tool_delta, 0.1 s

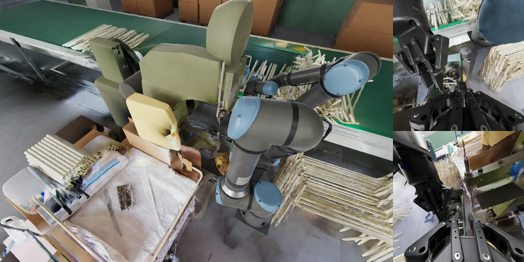R 259 834 741, -34 68 -65, -70 27 66, 29. L 303 850 683, 35 78 51, 74 11 -67, 4. Camera 984, 0 76 65, 100 0 0

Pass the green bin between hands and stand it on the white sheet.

R499492453499500499501 L483504473500500500496
